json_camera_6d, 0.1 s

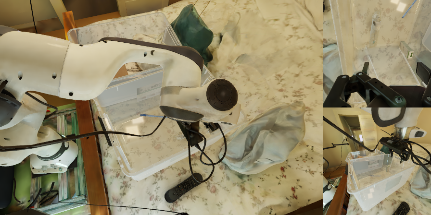R 147 31 740, 6 18 98, -50 -85 19, 86. Camera 908, 0 -46 -89
{"arm": {"position": [0.147, 0.031, 0.740], "rotation": [-0.864, 0.501, -0.038, -0.499, -0.847, 0.185], "gripper": 0.086}}

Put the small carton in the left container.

{"arm": {"position": [0.144, -0.015, 0.796], "rotation": [-0.854, 0.517, 0.066, -0.496, -0.845, 0.201], "gripper": 0.086}}
